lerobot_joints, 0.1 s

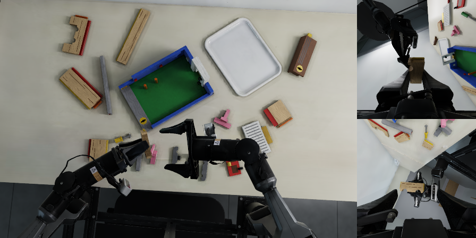R joints 28 77 -57 76 61 60, 184 7 317, -2 94 -35, -90 -17 -40, 100. L joints -30 47 -24 59 -29 55, 191 76 316, 56 -83 -4, 28 23 -93, 30. Camera 127 -26 1315, 14 1 -99, 7 -100 0
{"right_j1.pos": 27.8, "right_j2.pos": 76.7, "right_j3.pos": -57.0, "right_j4.pos": 75.6, "right_j5.pos": 61.3, "right_j6.pos": 59.5, "right_grip.pos": 100, "left_j1.pos": -30.1, "left_j2.pos": 47.5, "left_j3.pos": -23.7, "left_j4.pos": 59.0, "left_j5.pos": -29.3, "left_j6.pos": 55.0, "left_grip.pos": 30}

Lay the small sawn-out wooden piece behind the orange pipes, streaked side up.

{"right_j1.pos": 27.8, "right_j2.pos": 77.2, "right_j3.pos": -57.3, "right_j4.pos": 76.2, "right_j5.pos": 61.9, "right_j6.pos": 59.5, "right_grip.pos": 100, "left_j1.pos": -34.2, "left_j2.pos": 47.9, "left_j3.pos": -22.7, "left_j4.pos": 54.7, "left_j5.pos": -29.2, "left_j6.pos": 64.6, "left_grip.pos": 0}
